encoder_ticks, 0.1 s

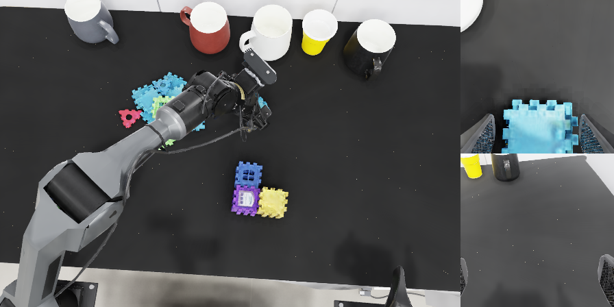R joints -4 -2 -30 -6 64 6, 97 -330 201, 89 -13 -44, -15 -99 -2, 100. L joints -39 131 -107 -5 41 13, 443 -54 31, 35 -37 -86, -74 -68 -1, 66. Camera 98 -28 798, 28 2 -96, 8 -100 0
2007,2024,1705,1978,2781,2122,100,1602,3534,826,1995,2516,2195,66

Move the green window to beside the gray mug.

2007,2024,1705,1978,2781,2122,100,1602,3519,824,2003,2530,2180,67
